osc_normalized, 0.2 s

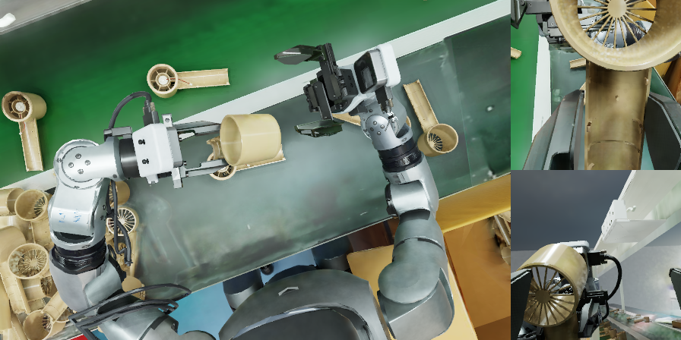R 292 -81 302, 9 75 66, 100 -6 -7, 80. L 261 9 265, -18 -96 -21, -98 18 0, 32. Camera 222 -10 699, -1 0 -100, -33 -94 0

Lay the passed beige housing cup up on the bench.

[0.002, -0.002, -0.002, 0.000, 0.000, 0.000, -0.96, -0.093, 0.053, -0.091, 0.201, -0.074, -0.074, 0.61]
